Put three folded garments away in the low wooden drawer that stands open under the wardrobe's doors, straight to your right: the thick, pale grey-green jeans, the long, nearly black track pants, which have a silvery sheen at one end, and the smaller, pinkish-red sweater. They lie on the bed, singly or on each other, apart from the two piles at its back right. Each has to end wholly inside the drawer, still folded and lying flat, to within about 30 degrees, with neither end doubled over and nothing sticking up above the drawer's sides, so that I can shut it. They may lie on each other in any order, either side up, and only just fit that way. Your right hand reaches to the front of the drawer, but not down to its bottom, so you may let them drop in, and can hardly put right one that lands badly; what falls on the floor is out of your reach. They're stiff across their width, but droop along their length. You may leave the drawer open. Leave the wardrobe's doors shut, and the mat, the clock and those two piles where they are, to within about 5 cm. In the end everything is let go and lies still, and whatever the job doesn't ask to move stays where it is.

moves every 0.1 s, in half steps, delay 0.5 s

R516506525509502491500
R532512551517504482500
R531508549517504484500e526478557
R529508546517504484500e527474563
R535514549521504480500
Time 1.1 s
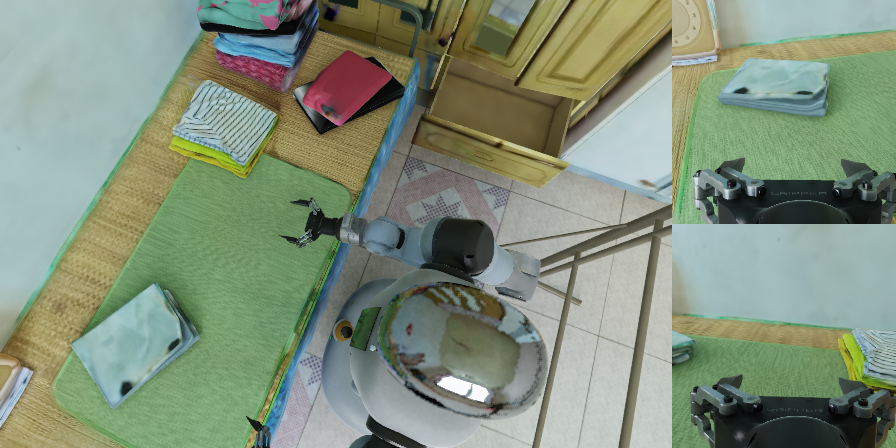C573 R458770337407527527527498596104e613745289 L431766198435558549562502579104e570731153

R530508543517504484500
R529508546517504484500
R535512556522504481500
R530508547517504484500
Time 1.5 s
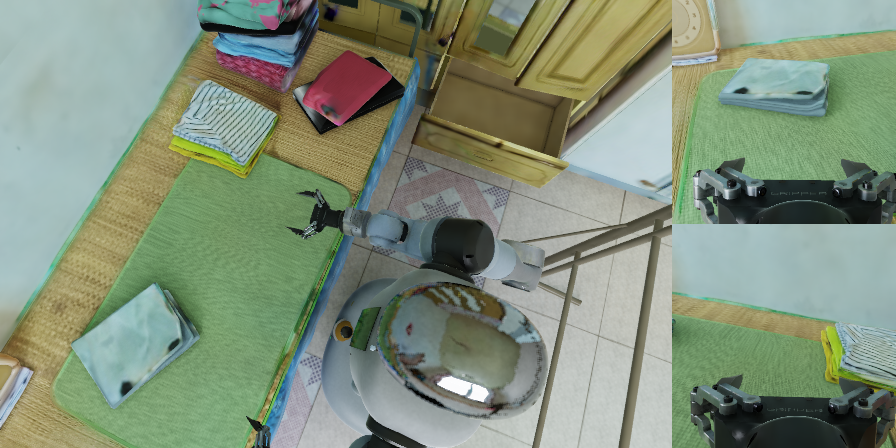C573 R464773347412534533529484594104e616742295 L431766198435558549562502579104e570731153

R532512547516504483500
R537512557521504480500
R530508547517504484500
R530512547517504484500
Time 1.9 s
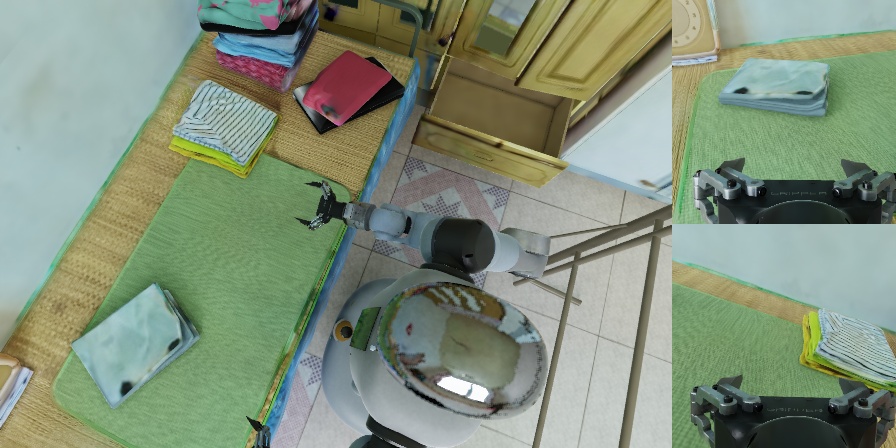C573 R470775357418540540528467590104e618739302 L431766198435558549562502579104e570731153

R536514555519504481500
R533512548517504484500
R533512548517504484500
R537516557521504480500
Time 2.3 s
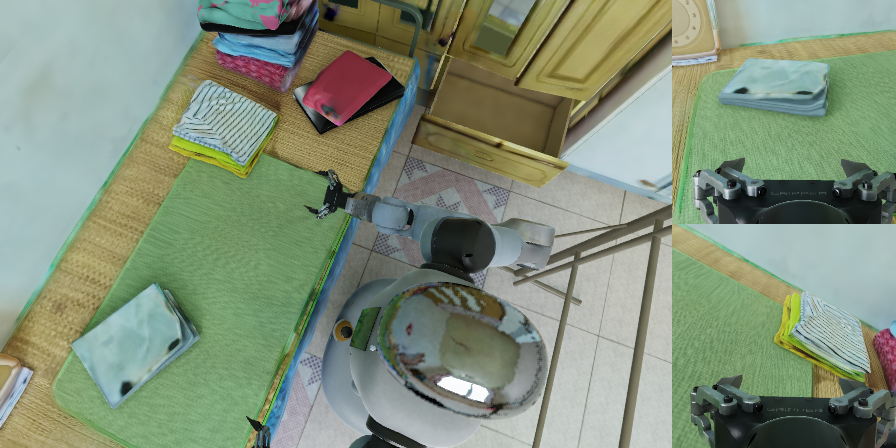C573 R477777366424544547526454585104e620736307 L431766198435558549562502579104e570731153

R531512549517504484500
R532512547516504483500
R539514556520506478500
R530510547517504484500
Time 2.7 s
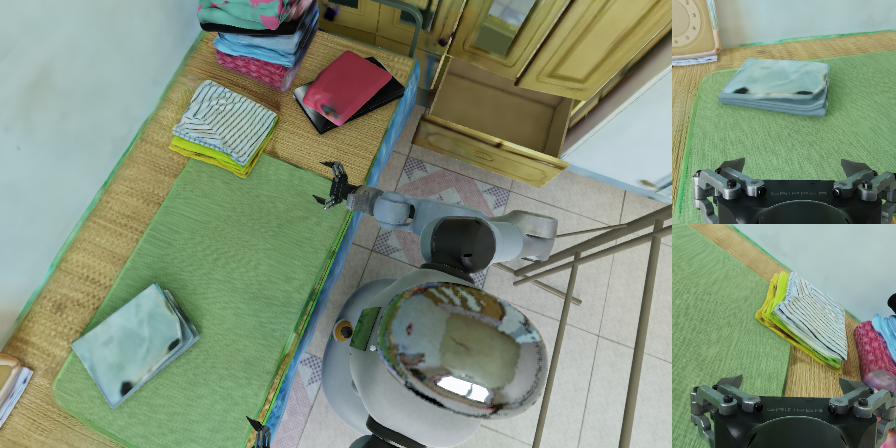C573 R483779376430546555522441578104e621733312 L431766198435558549562502579104e570731153

R529512546517504484500
R537514557521504480500e496500509
R531514545516504483500e496506500
R532514547515506485500
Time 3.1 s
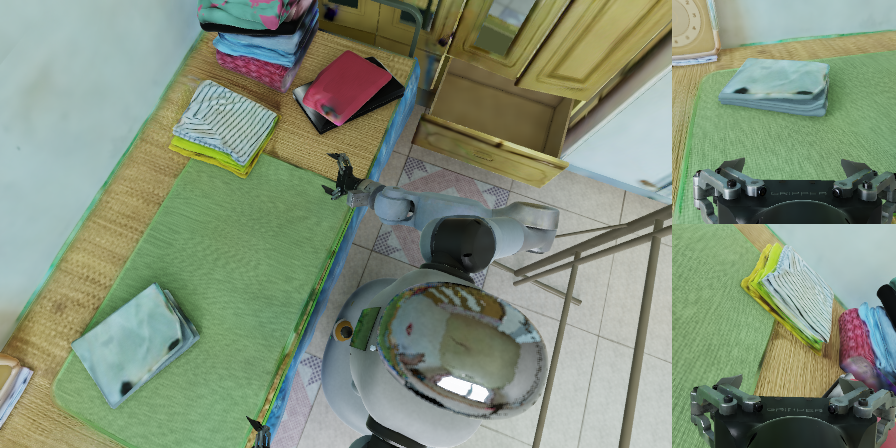C573 R490781387439547563515429568104e621731317 L431766198435558549562502579104e570731153

R535512556520506482500
R530514547514504484500
R528512544514504484500
R531508549517504484500
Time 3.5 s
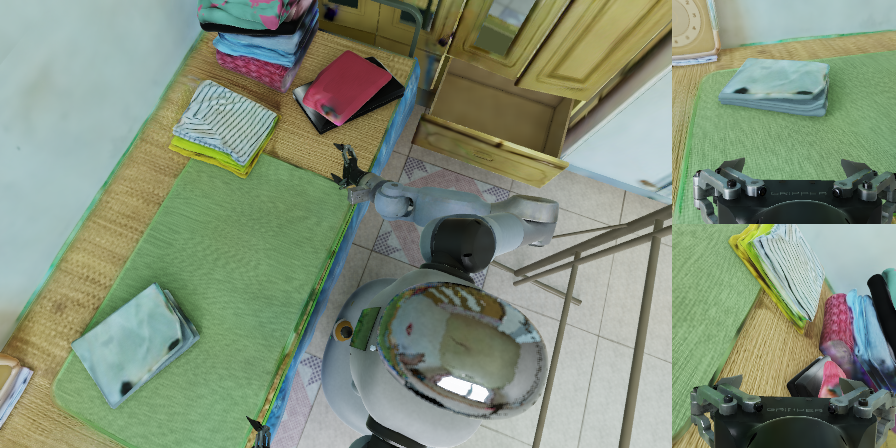C573 R496784396446546570507419559104e621730320 L431766198435558549562502579104e570731153

R531514545515506485500
R518506529509502491500e489522476
R516508521506504494500
R516502525510504493500
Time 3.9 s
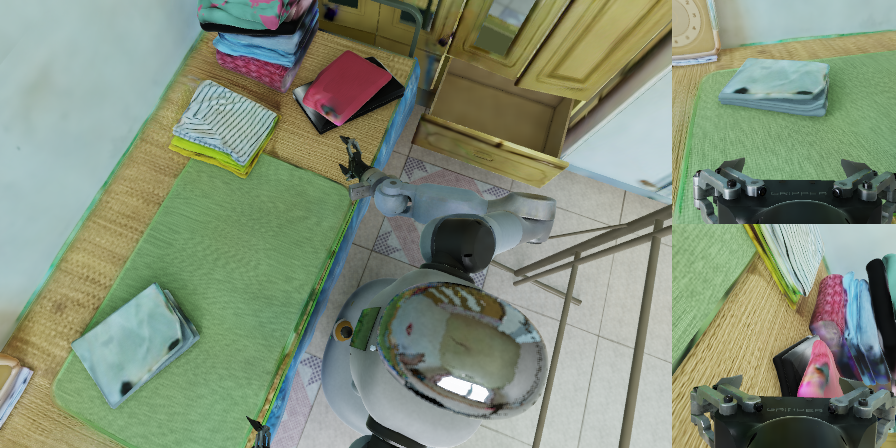C573 R502785406453543577498412548104e620731320 L431766198435558549562502579104e570731153

R515506524507502492500
R510504519506500494500e487526468
R511504517506502494500e483534455
R512508514
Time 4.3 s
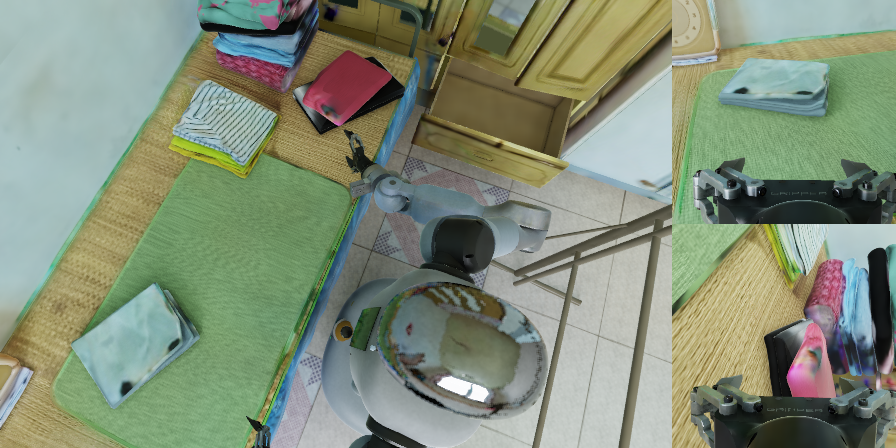C573 R507786412458540581493409541104e618736317 L431766198435558549562502579104e570731153

R509500516505502497500
R510502515504502495500e485522472
R508504511504500495500e479530461
R506502508
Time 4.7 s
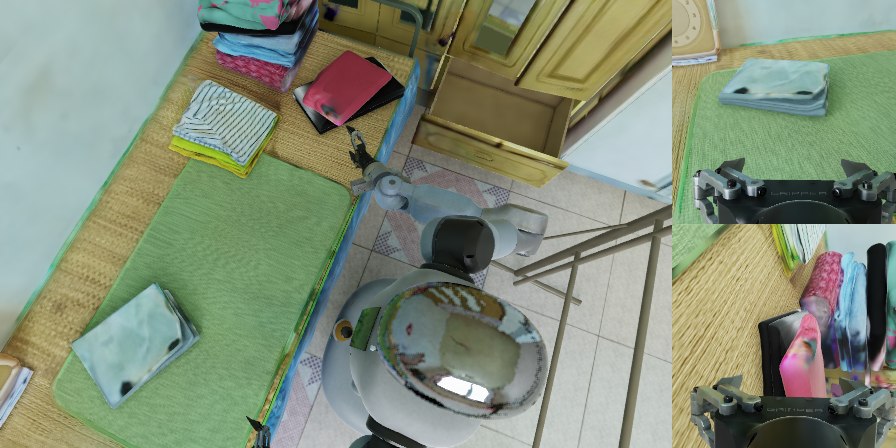C573 R509788416461539584488408537104e616738314 L431766198435558549562502579104e570731153

R503500505
hold
hold
hold
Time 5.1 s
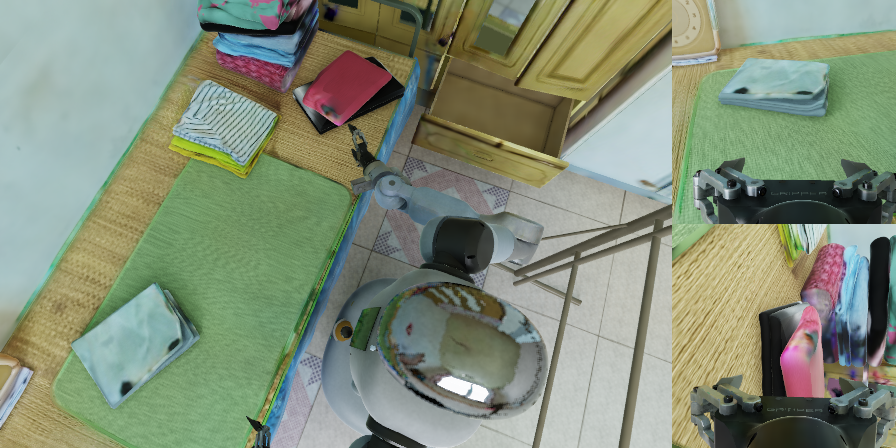C573 R511788418462537585486407534104e614742310 L431766198435558549562502579104e570731153

hold
R489510526500502500493
R477520551500504500493
R468524563500504500495e432550514
R475522543e441546491
R483520541498504501494
R483516545500504500494
